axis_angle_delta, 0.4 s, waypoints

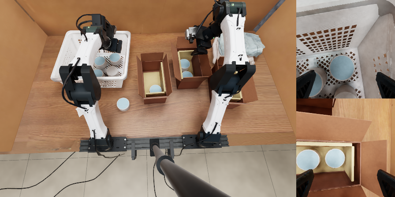R 469 -209 206, 19 40 -90, 98 3 22, 90. L 528 222 139, 47 -11 -88, -23 -97 0, 90. Camera -27 33 790, 34 -1 -94, -3 -100 0

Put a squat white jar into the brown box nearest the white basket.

right position: 0.0 0.0 0.0; rotation: -0.11 0.99 -0.13 0.1; gripper: 9.1
left position: -0.3 1.1 -2.0; rotation: 0.23 0.75 0.63 3.4; gripper: 9.1
